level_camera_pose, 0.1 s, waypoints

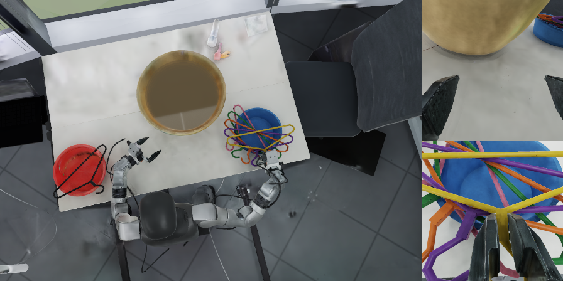R 237 1369 231, -17 57 80, 98 0 21, 11. L -266 1393 268, 73 23 64, 68 -21 -70, 86. Camera 1478, 0 98 20, 100 0 0
R559842308483557580598500521011 L433848317573523564568479430086

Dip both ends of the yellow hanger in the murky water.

R559840308483557580598500521000
